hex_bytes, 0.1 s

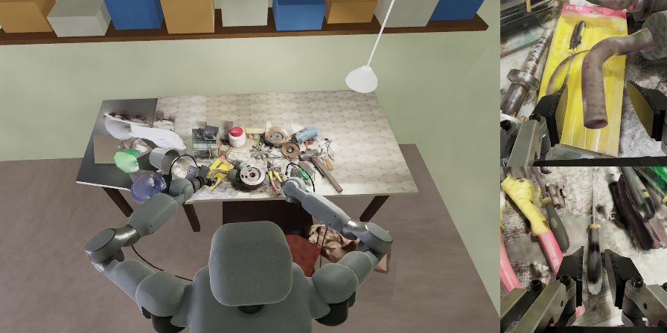R 201 1279 765, 8 85 52, 99 0 -15, 22. L -192 1239 790, 30 71 64, 91 0 -42, 51. Camera 1294, 0 82 57, 100 0 0

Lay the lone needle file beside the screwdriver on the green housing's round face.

80180580C800800800CB67FF80981F80080080080A
